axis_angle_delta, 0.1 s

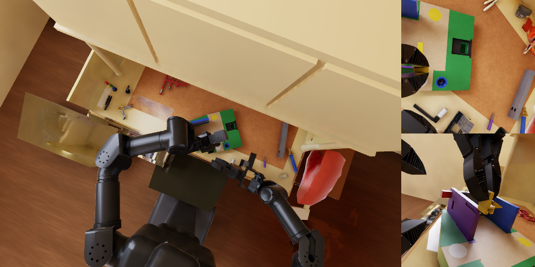R 419 -27 111, 8 96 -26, 24 -27 -93, 69. L 518 -4 138, 31 -40 -86, -78 -63 1, 9. Camera 413 46 1126, 11 4 -99, 38 -93 0

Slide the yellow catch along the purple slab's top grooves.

right position: 0.3 -0.2 0.1; rotation: 0.55 0.84 -0.03 1.7; gripper: 7.0
left position: 0.2 -0.1 -0.3; rotation: -0.02 -0.01 -1.00 0.8; gripper: 0.0
